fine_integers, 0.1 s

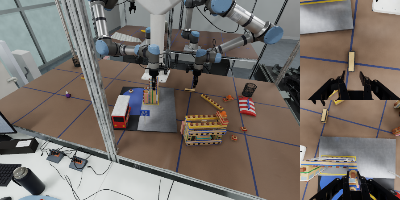R 472 105 165, 1 2 -100, 97 23 1, 31. L 194 410 67, 0 0 -100, -100 -8 0, 54. Camera 1442 365 842, -75 -23 -62, -29 96 0
47217,10481,16496,-19506,-24545,-295,3066,19359,40968,6734,23063,-21331,-14,5395

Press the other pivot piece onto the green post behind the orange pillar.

47220,10436,16094,-19506,-24549,-291,3,19332,40991,6721,23079,-21309,-6,5354
